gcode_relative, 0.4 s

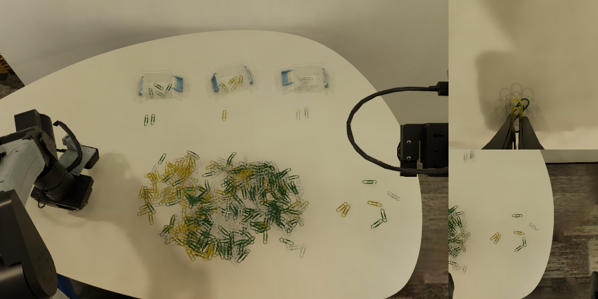R 273 -281 293, 43 -1 -90, -1 -100 0, 98. L 287 337 25, -1 -1 -100, -23 -97 1, 7. Camera 3 -5 853, 44 4 -90, 2 -100 -4

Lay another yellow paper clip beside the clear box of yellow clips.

T1 G91 G1 X0.0 Y0.0 Z0.0 A0.0 B0.0 C0.0 S98.2
T2 G91 G1 X35.0 Y-24.9 Z39.8 A-1.0 B-2.2 C2.1 S3.6
